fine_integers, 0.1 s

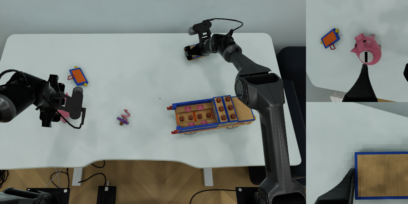R 605 -192 19, 47 16 -87, 33 -95 0, 95. L 280 286 188, 25 6 -97, -97 8 -24, 59. Camera -3 6 854, 40 -1 -92, 0 -100 1
60501,-19221,1871,-29197,-4918,-7750,9512,27980,28573,18820,-19868,21275,-1786,5853

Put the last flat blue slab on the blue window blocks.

58848,-18496,4294,-29743,-4015,-7322,5438,27982,28576,18819,-19859,21280,-1764,5852
